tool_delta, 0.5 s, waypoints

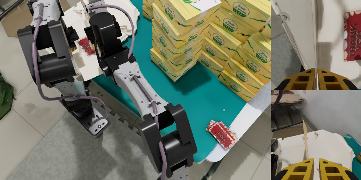R -119 623 519, -29 31 91, 94 -8 33, 5. L -251 784 500, 3 100 1, 89 -3 46, 1. Camera 879, 0 92 39, 100 0 0

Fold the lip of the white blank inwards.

R475486506501494452499 L500500500500500500499
